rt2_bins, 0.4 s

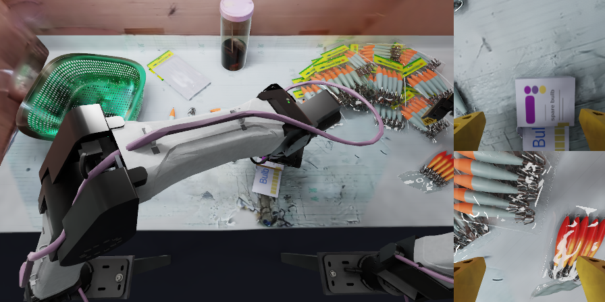R 302 -545 84, 11 -12 -99, -73 -69 0, 84. L 274 -108 60, 32 -8 -95, -26 -96 -1, 87. Camera 53 0 550, 41 -1 -91, -2 -100 0

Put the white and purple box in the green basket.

0 102 117 119 128 128 103 30 123 123 114 129 128 127 16
